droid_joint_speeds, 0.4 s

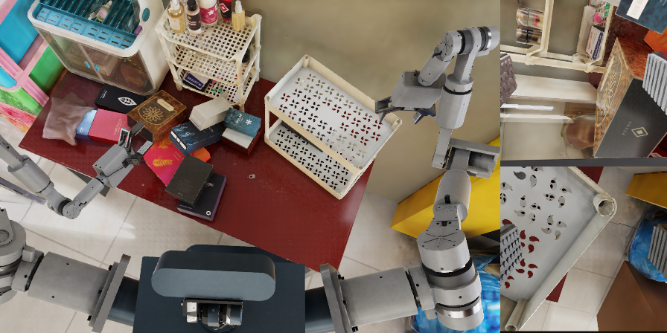R joints -50 67 114 -103 36 150 13, 453 -426 359, -1 -3 -100, -3 -100 3, 81. L joints 29 53 51 -103 58 88 -79, 465 301 173, 85 -47 -24, -32 -10 -94, 80. Camera -40 -48 1334, 33 1 -94, 4 -100 0

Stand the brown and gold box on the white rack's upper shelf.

[0.00, 0.00, 0.00, 0.00, 0.00, 0.00, 0.00, 0.00, -0.04, -0.07, 0.16, 0.04, 0.12, -0.07, -0.15, 0.00]
